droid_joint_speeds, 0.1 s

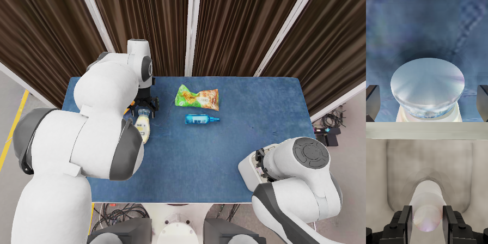R joints 10 -28 -28 -175 -34 149 36, 292 -313 131, 4 -8 -100, -92 -38 0, 26. L joints -22 50 17 -86 -15 101 -41, 550 159 26, -54 4 -84, -7 -100 0, 80. Camera 182 -20 854, 38 0 -93, 1 -100 1

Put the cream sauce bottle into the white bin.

[0.01, -0.01, -0.02, 0.00, -0.01, -0.01, 0.01, 1.00, 0.00, 0.00, 0.00, 0.00, 0.00, 0.00, 0.00, 0.06]
